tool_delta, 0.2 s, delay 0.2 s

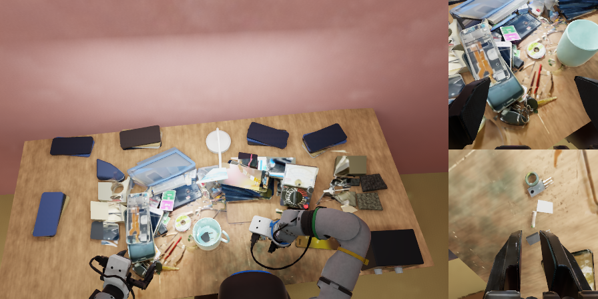R 151 990 186, -3 100 0, 39 1 92, 17. L -227 854 116, 29 57 77, 94 -3 -33, 82. Camera 1030, -1 89 45, 100 1 0

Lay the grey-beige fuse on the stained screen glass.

R499505518499500498500 L500500500
